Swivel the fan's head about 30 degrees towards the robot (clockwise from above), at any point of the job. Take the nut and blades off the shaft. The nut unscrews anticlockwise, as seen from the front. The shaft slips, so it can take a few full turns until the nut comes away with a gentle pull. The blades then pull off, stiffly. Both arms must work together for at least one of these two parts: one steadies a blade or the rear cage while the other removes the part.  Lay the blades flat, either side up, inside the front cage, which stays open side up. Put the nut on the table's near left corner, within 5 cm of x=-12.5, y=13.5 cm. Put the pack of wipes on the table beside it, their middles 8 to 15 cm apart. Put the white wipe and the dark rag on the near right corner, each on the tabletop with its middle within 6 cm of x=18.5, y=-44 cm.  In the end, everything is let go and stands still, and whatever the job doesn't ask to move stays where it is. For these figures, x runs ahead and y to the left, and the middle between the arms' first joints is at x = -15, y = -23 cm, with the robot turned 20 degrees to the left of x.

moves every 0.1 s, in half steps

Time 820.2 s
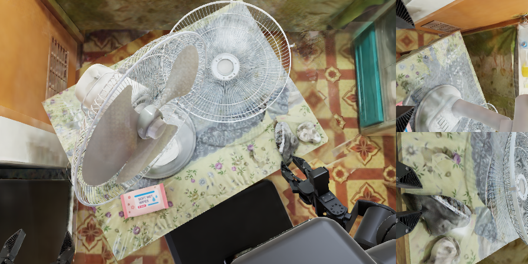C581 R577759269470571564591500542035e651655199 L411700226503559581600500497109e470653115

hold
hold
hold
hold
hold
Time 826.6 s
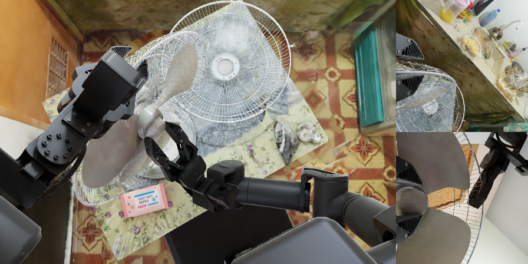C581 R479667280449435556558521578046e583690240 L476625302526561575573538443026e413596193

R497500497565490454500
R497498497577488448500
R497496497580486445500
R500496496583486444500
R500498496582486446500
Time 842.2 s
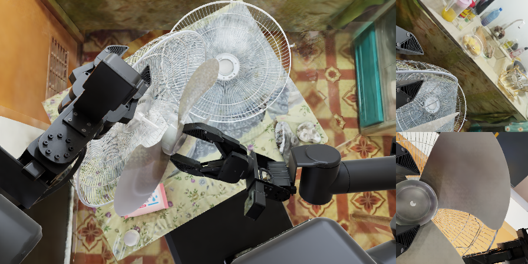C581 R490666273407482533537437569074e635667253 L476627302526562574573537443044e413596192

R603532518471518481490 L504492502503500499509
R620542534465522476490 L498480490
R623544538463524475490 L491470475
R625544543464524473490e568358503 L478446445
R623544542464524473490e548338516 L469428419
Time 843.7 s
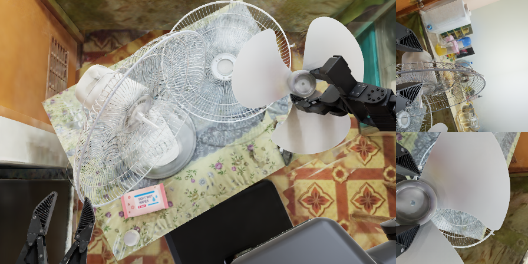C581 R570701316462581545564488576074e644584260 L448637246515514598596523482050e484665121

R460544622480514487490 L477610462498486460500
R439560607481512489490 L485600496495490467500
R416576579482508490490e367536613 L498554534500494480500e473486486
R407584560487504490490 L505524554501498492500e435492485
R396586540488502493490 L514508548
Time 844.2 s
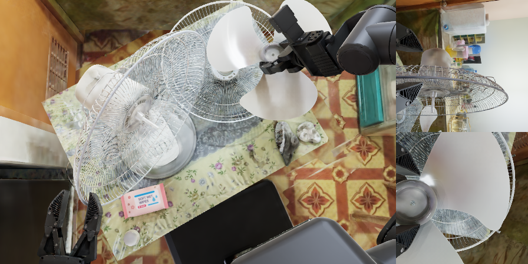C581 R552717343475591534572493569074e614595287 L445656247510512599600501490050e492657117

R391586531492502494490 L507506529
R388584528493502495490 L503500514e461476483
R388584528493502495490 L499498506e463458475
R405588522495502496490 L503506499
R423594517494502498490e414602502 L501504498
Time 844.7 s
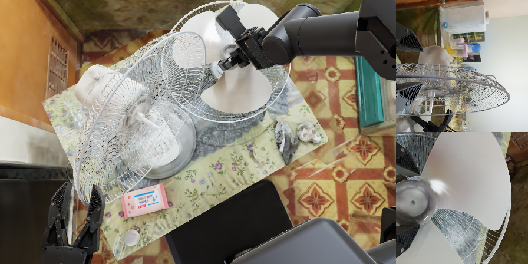C581 R528735351479593531573494568074e584610296 L446657250510512599599501490050e484654114

R465590505e453592497 L498500499e476466485
R490580498 Le469458482
R502554494 L503508499
R502534496
R500514500 Le481474489
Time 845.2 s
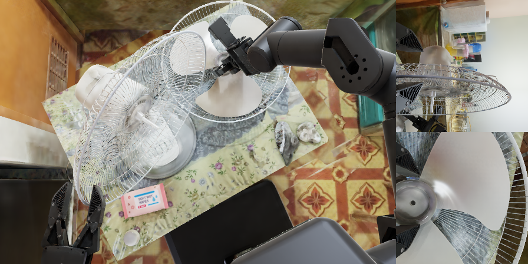C581 R524752351480594529574495568074e577626295 L445657250510512599599501490050e481649112

R500506500 L497496501e478474491
hold
hold
hold
hold
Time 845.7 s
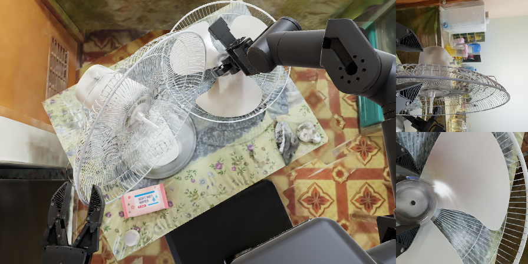C581 R524752351480594529574495568074e577626295 L445657250510512599599501490050e479646111

hold
hold
hold
hold
R500500500500500500521 L497500501500504500500
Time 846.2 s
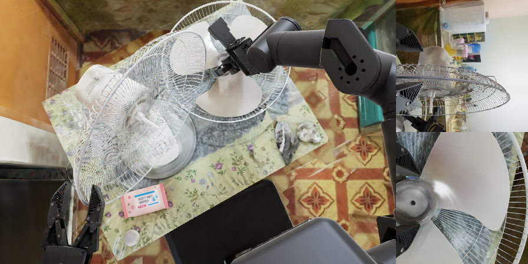C581 R524752351480594529573495568074e577626295 L445657250511512599599501489050e478646111

R500500500500500500521 L492500503500506500500
R500500500500500500519 L481498509499512502500
R500500500500500500509 L473498512500518500500e422500514
R500490500 L462498518501522503500e405502522
R500482500e518494503 L458500521499526502500
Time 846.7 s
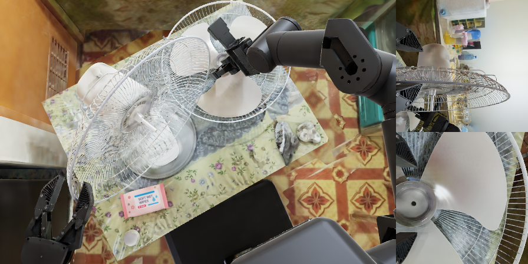C581 R524751351480594529573495568094e579625295 L440657253526512596597500474050e462646115

R503440499e540462508 L455500524499526502500
R503404497503502503500 L454498526502526501500
R538400483510504513500 L458498528502524501500
R579416464512506518500 L459498530500524500500
R604442447510506517500 L462498534500526500500
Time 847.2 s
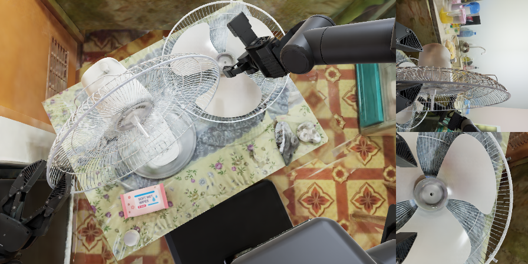C581 R535732346474590535575496566094e601613295 L431657259548512587587500451050e440647127

R594450449512506518500 L463498536502526501500
R575464456509506515500 L469498532502522501500
R563472464506506511500 L472498529500520500500
R540478478503504508500 L481498520500514500500
R527486488502502505500 L485498515499508502500
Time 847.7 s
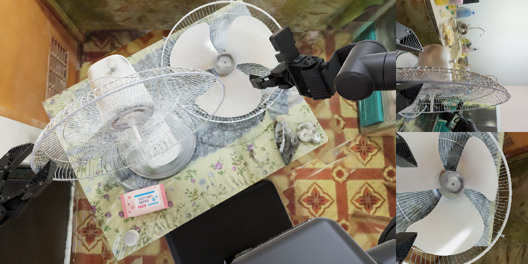C581 R551725337467584542578500563094e627610286 L425657266563512577577501437050e426643140

R511492496e525508487 L484496497
R505498498 L477496483
L455492459
L437490438
L431490438
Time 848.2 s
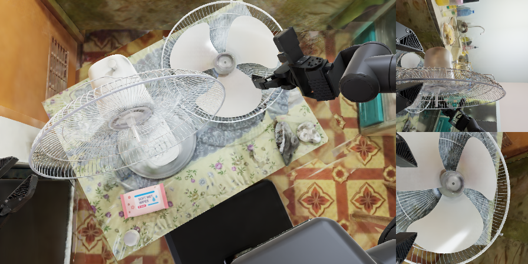C581 R552724337466584543578500563094e630611284 L416655257564512576576501435050e426643139

L438492443
L456494460
L472496475
L488498488
L493500495
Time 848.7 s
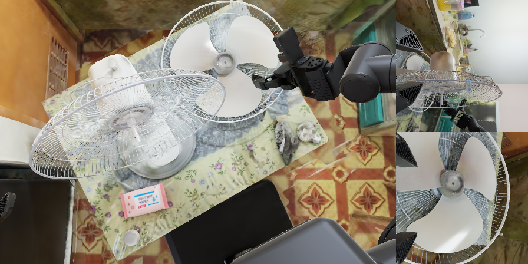C581 R552724337466584543578500563094e630611284 L408654250563512576577501436050e427643138

L499500497
hold
hold
hold
hold
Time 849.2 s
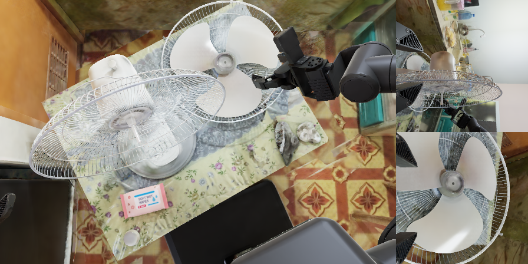C581 R552724337466584543578500563094e630611284 L408654249564512576577501436050e427643138

hold
hold
hold
hold
hold
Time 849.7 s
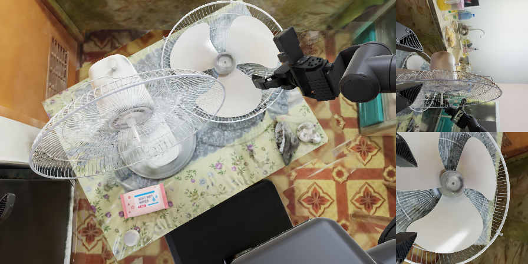C581 R552724337466584543578500563094e630611284 L408654249564512576577501436050e427643138

hold
hold
hold
hold
hold
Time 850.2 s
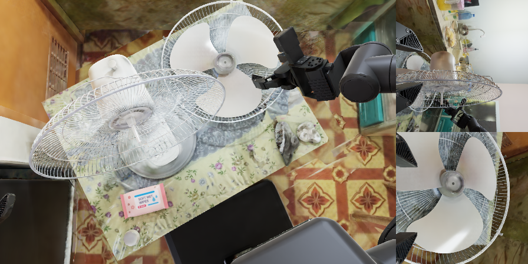C581 R552724337466584543578500563094e630611284 L408654249564512576577501436050e427643138

done
